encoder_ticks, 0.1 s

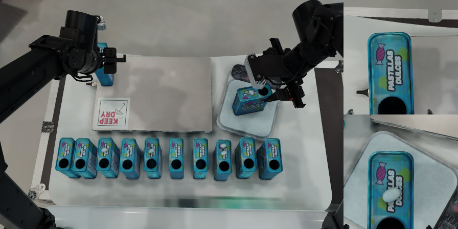R joints 8 111 85 -64 -25 -95, 347 -184 142, -11 41 -91, 98 22 -2, 55. L joints -13 101 68 -27 -8 -12, 419 230 136, 46 2 -89, 2 -100 -1, 51. Camera 0 1 872, 36 5 -93, 3 -100 -4
2136,3309,3019,1315,1767,970,55,1901,3200,2816,1740,1953,1917,51

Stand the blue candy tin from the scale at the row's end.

2142,3311,3011,1333,1767,985,55,1901,3209,2818,1752,1951,1913,51
